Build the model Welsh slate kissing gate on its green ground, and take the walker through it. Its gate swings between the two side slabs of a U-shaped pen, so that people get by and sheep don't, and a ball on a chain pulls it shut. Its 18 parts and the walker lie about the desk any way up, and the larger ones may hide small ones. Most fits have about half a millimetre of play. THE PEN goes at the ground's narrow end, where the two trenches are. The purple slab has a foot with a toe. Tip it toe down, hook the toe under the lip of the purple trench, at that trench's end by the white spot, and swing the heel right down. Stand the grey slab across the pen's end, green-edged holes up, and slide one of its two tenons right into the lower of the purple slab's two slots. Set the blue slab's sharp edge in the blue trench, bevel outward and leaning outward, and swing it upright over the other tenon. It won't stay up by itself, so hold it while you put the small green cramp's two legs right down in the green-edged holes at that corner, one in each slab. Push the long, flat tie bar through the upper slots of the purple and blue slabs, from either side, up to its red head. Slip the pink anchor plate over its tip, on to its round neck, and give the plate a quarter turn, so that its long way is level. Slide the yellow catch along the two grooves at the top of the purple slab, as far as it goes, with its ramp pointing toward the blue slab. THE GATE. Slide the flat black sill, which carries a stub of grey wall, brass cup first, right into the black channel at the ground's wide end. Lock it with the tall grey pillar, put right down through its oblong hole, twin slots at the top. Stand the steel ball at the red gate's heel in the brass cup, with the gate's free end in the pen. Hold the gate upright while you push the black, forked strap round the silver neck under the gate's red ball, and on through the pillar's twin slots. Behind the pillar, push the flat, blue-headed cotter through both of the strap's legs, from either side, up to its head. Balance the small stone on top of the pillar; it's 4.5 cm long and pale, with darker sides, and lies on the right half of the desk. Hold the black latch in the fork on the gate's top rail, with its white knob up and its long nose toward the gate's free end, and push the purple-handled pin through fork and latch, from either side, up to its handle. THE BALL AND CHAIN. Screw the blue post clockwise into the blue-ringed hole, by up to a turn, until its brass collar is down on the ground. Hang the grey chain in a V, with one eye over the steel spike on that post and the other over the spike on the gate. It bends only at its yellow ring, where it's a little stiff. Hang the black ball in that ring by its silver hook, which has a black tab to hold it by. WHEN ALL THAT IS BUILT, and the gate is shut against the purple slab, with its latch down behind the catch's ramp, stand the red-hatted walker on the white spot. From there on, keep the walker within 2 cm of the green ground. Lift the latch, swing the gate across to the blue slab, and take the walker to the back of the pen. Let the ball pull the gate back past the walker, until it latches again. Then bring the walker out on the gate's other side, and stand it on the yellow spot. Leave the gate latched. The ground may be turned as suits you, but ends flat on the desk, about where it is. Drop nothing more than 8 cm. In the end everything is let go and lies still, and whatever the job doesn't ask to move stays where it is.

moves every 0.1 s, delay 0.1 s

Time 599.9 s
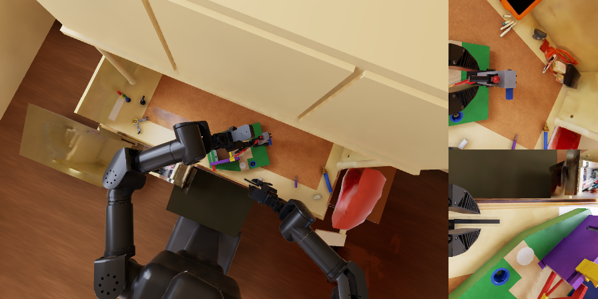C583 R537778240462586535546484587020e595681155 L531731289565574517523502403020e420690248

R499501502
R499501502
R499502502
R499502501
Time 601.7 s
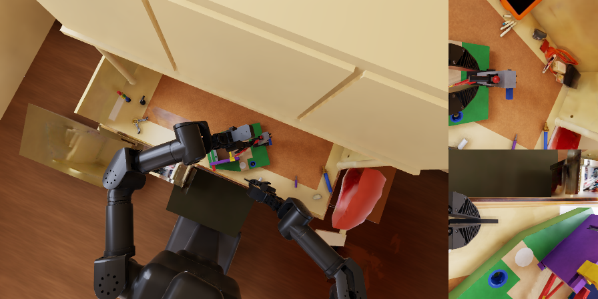C583 R536779241463586535546484587006e595682157 L531731289565574517523502403020e420690248

R499490500
R500490500
R500488498
R500484500
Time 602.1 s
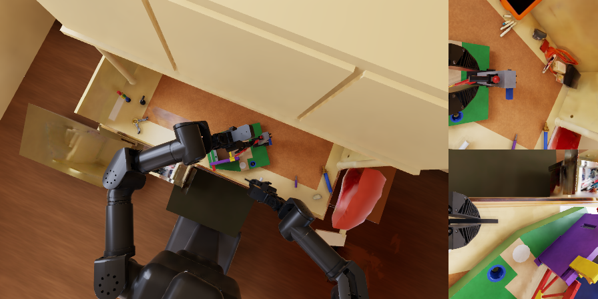C583 R536775241463586535546484587006e595680156 L531731289565574517523502403020e420690248

R499488500
R499488500
R500487499
R500491500
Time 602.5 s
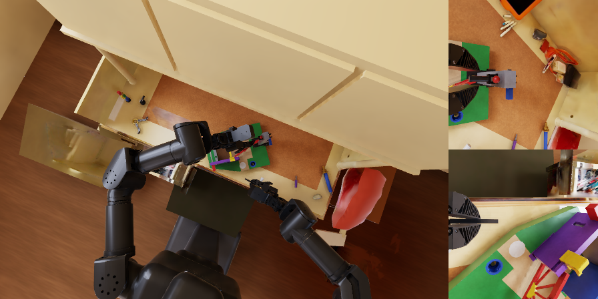C583 R536770241463586535546484587006e595678155 L531731289565574517523502403020e420690248

R499497499
R499500498
hold
hold
